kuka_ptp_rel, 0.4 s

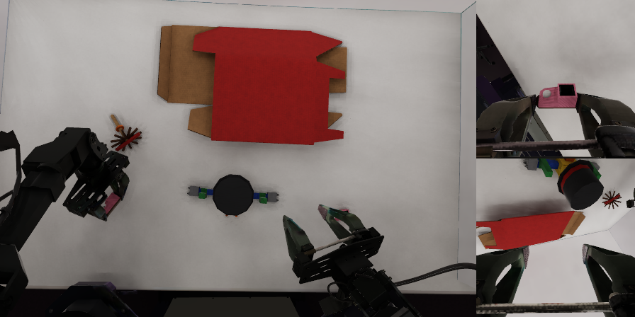R joints 35 -41 59 -5 26 -147, 235 -131 249, 60 40 -70, -21 91 35, 65. L joints -4 24 25 -2 77 -70, 247 264 73, -59 0 -81, 73 -43 -53, 53. Camera 298 -4 854, 7 -1 -100, -1 -100 1

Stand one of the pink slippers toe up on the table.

R: PTP_REL {A1 -0.16, A2 6.14, A3 1.37, A4 -6.73, A5 -14.91, A6 -7.06}
L: PTP_REL {A1 2.37, A2 3.05, A3 -3.65, A4 2.68, A5 4.44, A6 -14.31}
L: GRIP(11.8)
